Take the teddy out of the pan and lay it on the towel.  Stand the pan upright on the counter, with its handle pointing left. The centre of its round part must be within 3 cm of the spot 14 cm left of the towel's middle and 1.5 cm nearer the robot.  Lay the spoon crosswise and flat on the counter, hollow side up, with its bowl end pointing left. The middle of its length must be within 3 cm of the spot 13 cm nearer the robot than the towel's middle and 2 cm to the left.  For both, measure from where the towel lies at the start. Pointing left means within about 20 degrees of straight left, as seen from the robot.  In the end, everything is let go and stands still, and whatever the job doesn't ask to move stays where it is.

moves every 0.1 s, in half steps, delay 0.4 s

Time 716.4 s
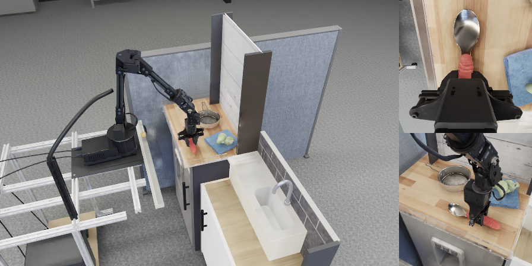C540 R491715490504600498404503472022

R496506499
R496506499
R496504499
R496504499
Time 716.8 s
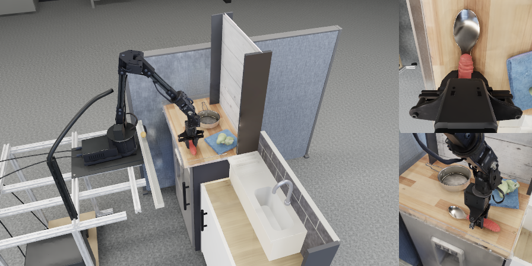C540 R491717490503600498404503472022

R497504497
R499504497
hold
hold
hold
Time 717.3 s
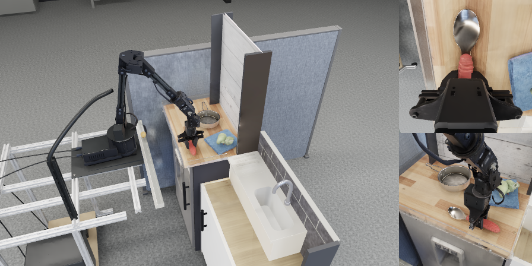C540 R490718490503600498404502471021

R500500500499498497522
R500500500501498498522
R499500502500500500517
hold
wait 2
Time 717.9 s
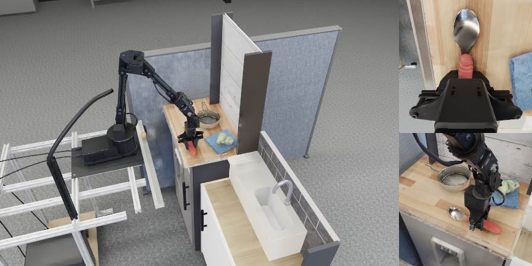C540 R490718490504600498404503471032

hold
R501460503
R506422502
R507398503
R513390501500500494500
R509432499500500494500
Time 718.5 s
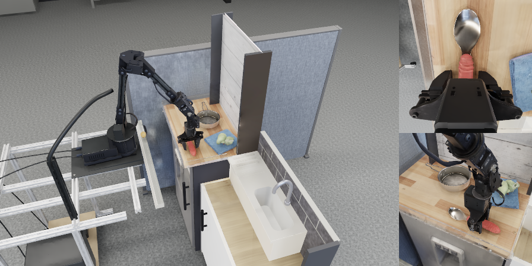C540 R490718490502600498405502470042

R507474498
R501494496
R501496496
R501496498
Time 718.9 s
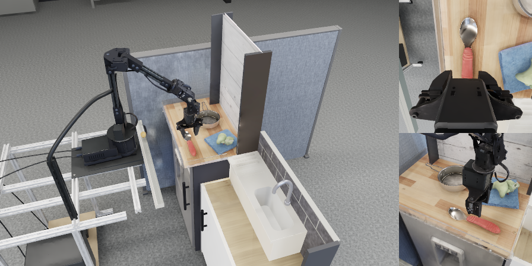C540 R490701491501600499404501470042

R501496498
R501496496
hold
hold
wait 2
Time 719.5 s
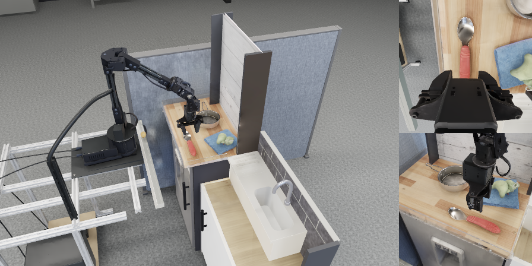C540 R490700491503600499404503471042

hold
hold
hold
hold
